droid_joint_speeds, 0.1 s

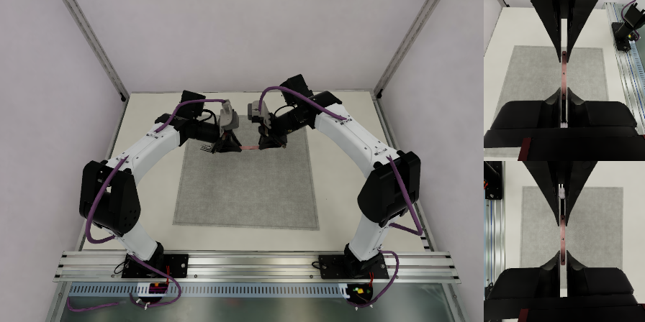R joints 26 105 97 -54 -44 -52, 332 -29 193, -1 76 -65, 100 0 -1, 10. L joints -21 98 76 -30 58 47, 332 44 183, 1 -91 -41, -100 -2 0, 10. Camera -115 15 852, 51 2 -86, 1 -100 -2

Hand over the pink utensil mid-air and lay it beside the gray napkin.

[-0.01, -0.02, -0.02, 0.02, 0.04, 0.03, 0.44, 0.00, 0.00, 0.00, 0.00, -0.01, 0.00, 1.00]
